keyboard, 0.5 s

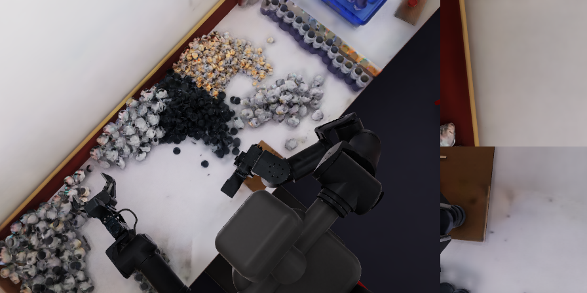R 87 1376 148, -1 100 0, -81 0 58, 27. L -446 1265 89, -63 24 74, 77 3 64, 107. Camera 1433, 0 99 16, 100 0 0

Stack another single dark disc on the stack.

R> d4 f9 q1 x14
